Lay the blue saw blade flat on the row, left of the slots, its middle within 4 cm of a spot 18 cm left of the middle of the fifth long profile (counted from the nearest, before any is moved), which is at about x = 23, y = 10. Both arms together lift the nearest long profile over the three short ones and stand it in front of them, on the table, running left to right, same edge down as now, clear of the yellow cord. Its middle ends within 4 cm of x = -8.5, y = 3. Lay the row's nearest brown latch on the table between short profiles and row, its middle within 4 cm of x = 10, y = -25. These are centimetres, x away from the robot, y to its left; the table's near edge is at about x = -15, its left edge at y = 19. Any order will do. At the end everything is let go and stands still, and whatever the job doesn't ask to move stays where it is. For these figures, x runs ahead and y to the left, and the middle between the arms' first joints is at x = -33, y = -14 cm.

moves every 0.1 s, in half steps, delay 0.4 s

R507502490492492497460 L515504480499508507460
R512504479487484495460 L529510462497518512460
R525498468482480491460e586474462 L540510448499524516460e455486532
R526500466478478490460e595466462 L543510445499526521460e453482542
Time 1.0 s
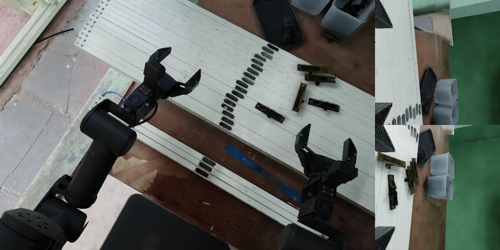C576 R601696296535526590593500464108e542692163 L501698351559527576579502438108e418693233

R522496476485484492473 L531506459499520516468
R518494478486484493483 L535502457499520512478
R518502472481478491493 L541510446497524517489
R524496476485486492500 L533506458500520513500
R520500477486486493500 L534502460500520513500
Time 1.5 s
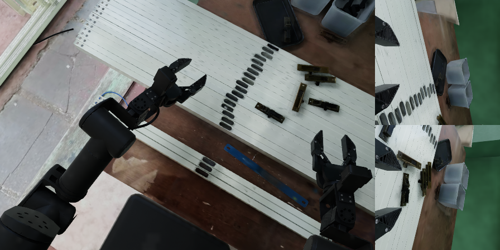C576 R605697289522538590598491480051e556687157 L509701340567538564566510425052e412691239

R516504473481478493500 L538512449498524519500
R519502475485484492500 L532502461500520513500
R516502477483486492500 L532504461500520513500
R511508473480478494500 L539510451499524516500
R517500481486484493500 L532504461499518512500
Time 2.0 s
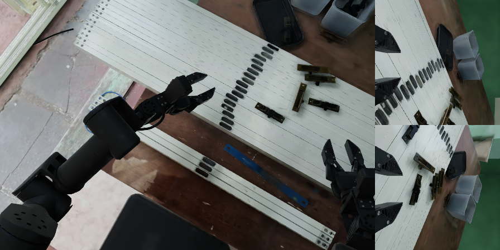C576 R608698283508551586599484500045e568679153 L518704328572549549548516414042e411688246

R515504480486486493500 L531504461500518513500
R506510475481478493500 L538510449498524519500
R513504481485484492500 L532506461500520513500
R514504482483484492500 L531506463500520513500
R507508477479478492500 L534514451498524519500
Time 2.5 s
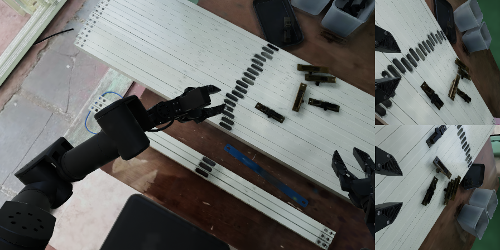C576 R610700277498563578597481517045e580668150 L526706317573559535530519407042e413684256

R514502482485486492500 L531504461500518513500
R509504482486484493500 L532504461500518513500
R503510479481478493500 L537512447497524517500
R510506484486484493500 L533506458499520512500
R506506484486484493500 L531506461500520513500
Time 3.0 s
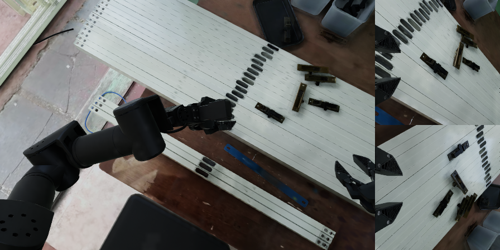C576 R613702272491574567591479536045e588658150 L534708306569569521510520403042e419678266

R505510478481480491500 L536512450498524519500
R507506486485484492500 L534506460500518513500
R505506487486484493500 L532506461500518513500
R501510479481478493500 L534514451498524519500e557452533
R505506487486484493500 L532506461500520513500e548458528
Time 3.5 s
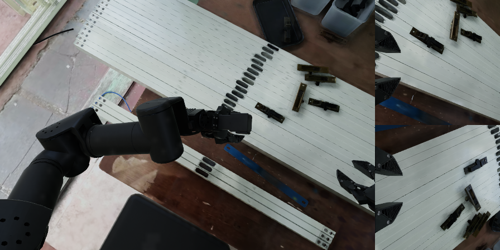C576 R613705266484584552582482554045e593651152 L542711294562578506488517402042e429672274

R505506487486484493500 L530504466500520513500
R500510482479480492500 L534510451498524519500
R501508488484484494500 L532506461500518513500
R497506493489484494500 L530506466501518511500
R500508487486484493500 L529512462498520514500
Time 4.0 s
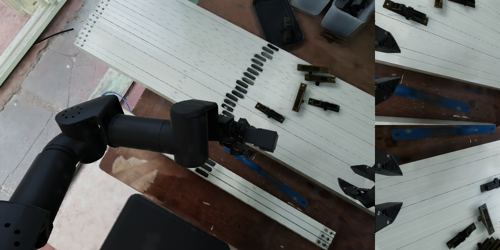C576 R613707262482591537571486569045e595648156 L550714283551586495469512406042e442663280

R499508487485484496500 L530508460498520514500
R500504496492490497500 L516504482502510508500
R501504497495492498500 L513504485501508506500
R499504494492492497500 L513506481499510507500e530470499
R497504495492492497500 L517504479501510506500e532470498
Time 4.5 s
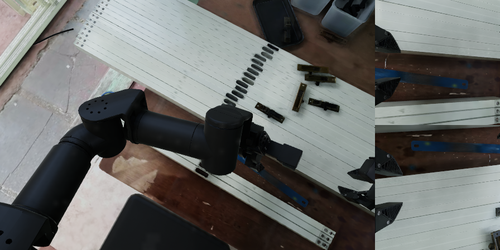C576 R613709258483596520559494580045e596646161 L558716272538591484451505413042e455654281

R496502497495492498500 L514502491503506505500
R500502496495494498500 L510502489500506504500
R501502497496496497500 L507502488500506504500
R499504498496496497500e504486505 L507502488500506504500
R498504496495494498500e505484506 L509502487500506504500
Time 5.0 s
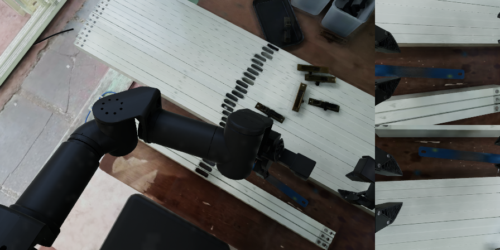C576 R613710256484598513554497584045e596646164 L561717268532593482445503416042e463648281

R503500496496496497500 L507502492500504504500
L505502496
hold
hold
hold
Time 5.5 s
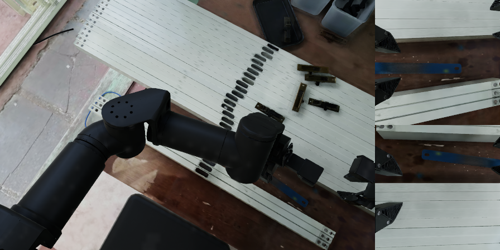C576 R613711255485598509550500586045e597644165 L563717265528594480441500419042e467646279

hold
L497516495
L495532489500502500500
L496528491
L496526497
L498526501
L496528497
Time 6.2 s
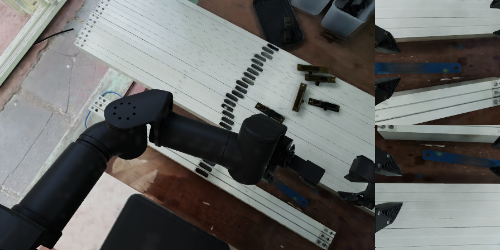C576 R613711255485598509550500587045e597644165 L563720264528594480441500420042e468647278

L499524498
L500520500
L499518498
L499518498
L499518498
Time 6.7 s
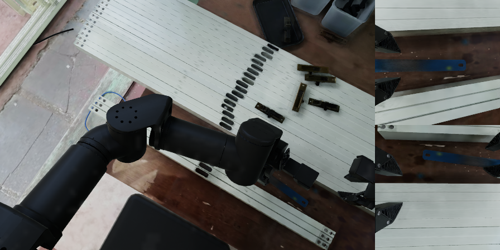C576 R613711255485598509550500587045e597644165 L563726264527594480440500420042e468650277

L499514498
L500508500
hold
hold
hold
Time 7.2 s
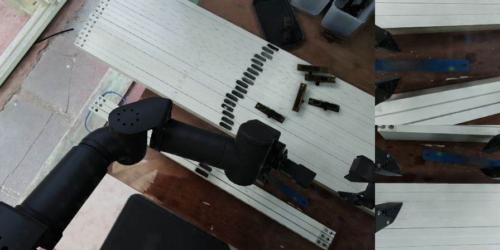C576 R613711255485598509550500587045e597644165 L563729264527594480441500420042e468651276

hold
L498502496
L498502496
L499504498
L498508501
L498508501
L500508500
L501508502
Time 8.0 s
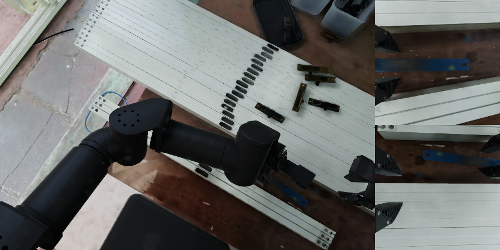C576 R613711255485598509550500587045e597644165 L563730263527594480440500420042e468652276

L500508500
L500508500
L500508500
L500508500
L500510500
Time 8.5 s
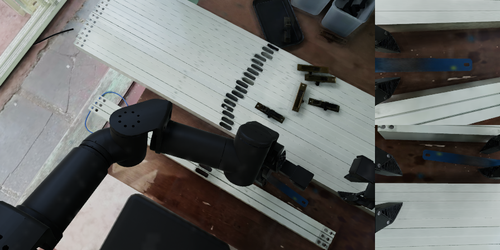C576 R613711255485598509550500587045e597644165 L563732263527594480441500420042e468653276

L500500500
L500500500
hold
hold
L498502501500500500460
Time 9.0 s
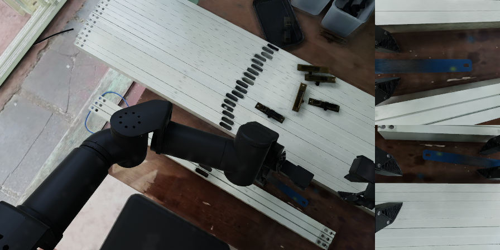C576 R613711255485598509550500587045e597644165 L563732263528594480440500420042e468653275

L498502501500500500460
L497500499500500500467
L496500502500500500477
L496502502500500500477
L496502502500500500477
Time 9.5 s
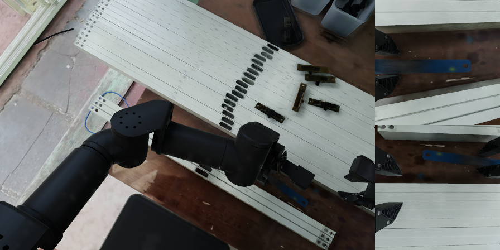C576 R613711255485598509550500587045e597644165 L564732263528594480440501420024e468653275

hold
hold
hold
hold
L498478501
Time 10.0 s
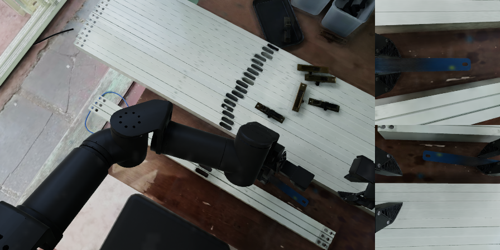C576 R613711255485598509550500587045e597644165 L564732263528594480440501420024e468652276

L496456502
L496418511
L493394519
L479422541501498497490
L467460553
L456482556500496500490
L458484553
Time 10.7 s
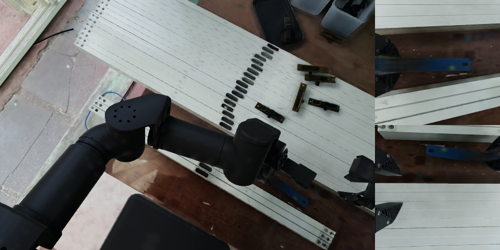C576 R613711255485598509550500587045e597644165 L561720264527594479440499420024e465648279

L458490553
L456492558501498497490
L454494557502496499490
L455494554
L457494555502498499490
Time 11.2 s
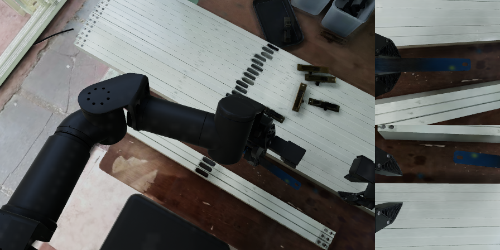C576 R613711255485598509550500587045e597644165 L550715278528594480442500419024e454643287

L456494558
L456492558500498500490
L456492558500496500490
L456494561
L455496559
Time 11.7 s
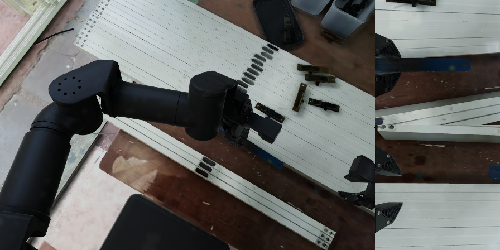C576 R613711255485598509550500587045e597644165 L538715292528594481444500417024e441641291

L455496559502498499490
L455494559502496499490
L455494559
L456494561502496499490
L454494561
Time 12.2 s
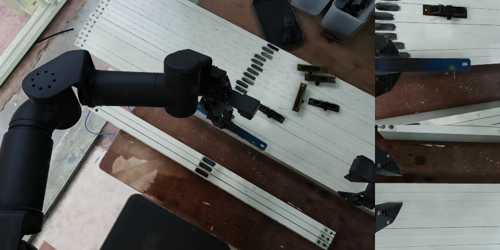C576 R613711255485598509550500587045e597644165 L526715306528594481446499416024e430639293

L453494560
L455494559502496499490
L455494559
L455494559
L454494561502496499490
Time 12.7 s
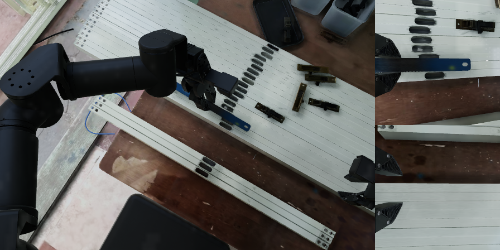C576 R613711255485598509550500587045e597644165 L513715320529594482447500415024e422637293

L455500559e489508496
L461504554e494510496
L469508541
L476506533500496500490
L486500522
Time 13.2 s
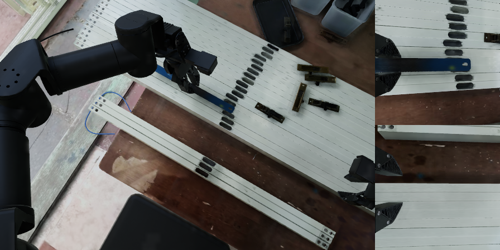C576 R613711255485598509550500587045e597644165 L501715334529594483450500414024e417636293

L493506514
L496510511
L496514511
L498510510
L499510507
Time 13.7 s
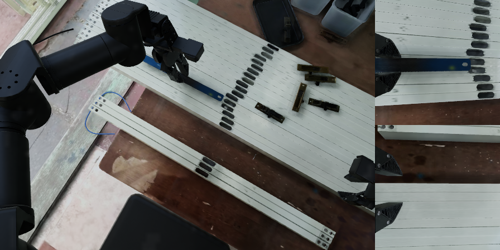C576 R613711255485598509550500587045e597644165 L495717341530594483451500413024e417638292

L499508507
L500508504
L502506504
L503506501
L504502500500502500521
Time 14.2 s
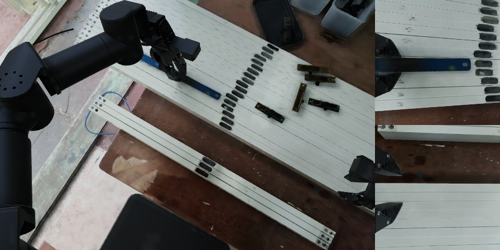C576 R613711255485598509550500587045e597644165 L493721343530594483452500413024e417639292

L504500500500502500521
L504500500500500500518
L504498500502500499508
L504498500
hold
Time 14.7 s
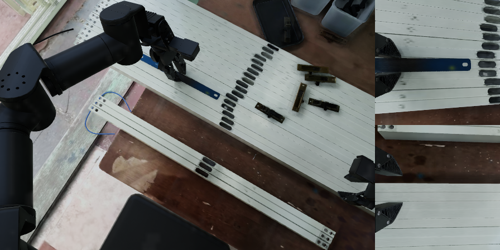C576 R613711255485598509550500587045e597644165 L493722344530594483451500413036e418640292

hold
hold
hold
hold
hold
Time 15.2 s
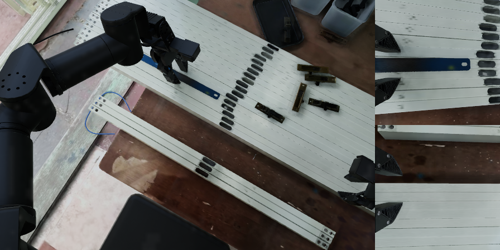C576 R613711255485598509550500587045e597644165 L493722344530594484451501413043e417639292

hold
L496478500
L491458500
L465460505502500504500
L442478507503500507500
L431490508505500511500
L431496504505502511500
L431498504506502508500
L427502503506500508500
L428502503505500511500
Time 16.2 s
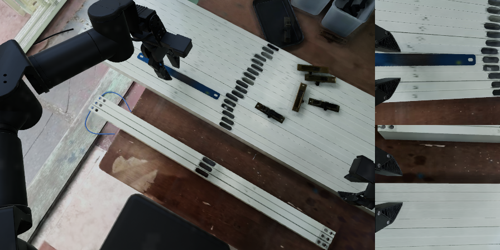C576 R613711255485598509550500587045e597644165 L483716345525596486451500413043e410636291

L429502504505502511500
L429502504505502511500
L427502503505500511500
L428502503504500509500
L428500503504500509500
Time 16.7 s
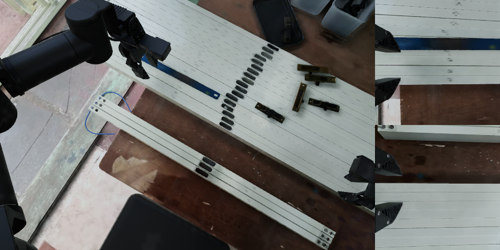C576 R613711255485598509550500587045e597644165 L465716346517598491451501413043e399633288

L427502503505500511500
L431502504504502509500
L437502503503502507500
L456500501503500505500e481504487
L468506502503500505500e487508491
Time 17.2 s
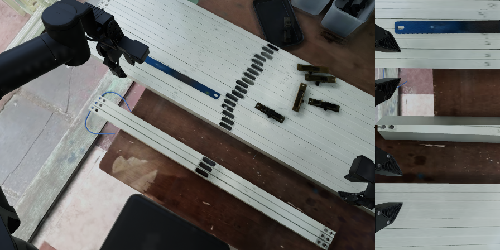C576 R613711255485598509550500587045e597644165 L446717348508600496451500413043e390631284

L472512502
L472514502
L473510504501500502500
L478508501
L483508501500500504500
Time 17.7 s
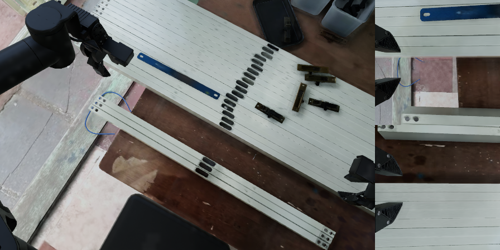C576 R613711255485598509550500587045e597644165 L435718348503600499450500413043e385631281

L483508501
L487508500
L487508500
L487508500
L491506500
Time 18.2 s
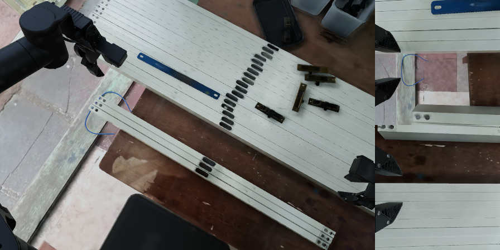C576 R613711255485598509550500587045e597644165 L430719350501600500450500413043e384631280

L495504498
hold
hold
hold
hold
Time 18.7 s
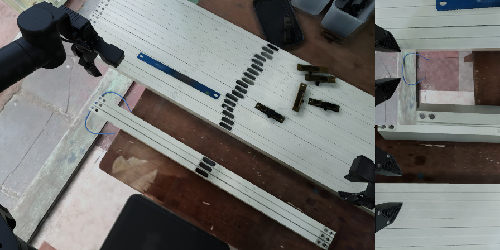C576 R613711255485598509550500587045e597644165 L428720350501600499450500413043e384631280

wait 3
L501506502503500501500
L504510503
L503512501
L504510503
L501510502
L502508499
L501508497
L501508497
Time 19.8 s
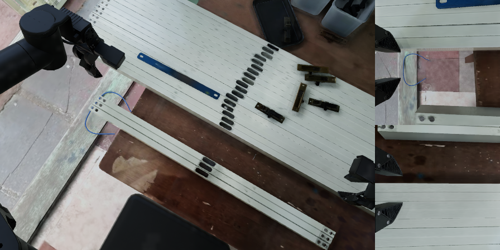C576 R613711255485598509550500587045e597644165 L428722350500600500450500413043e384632280

L501508497
L500500500
hold
hold
hold
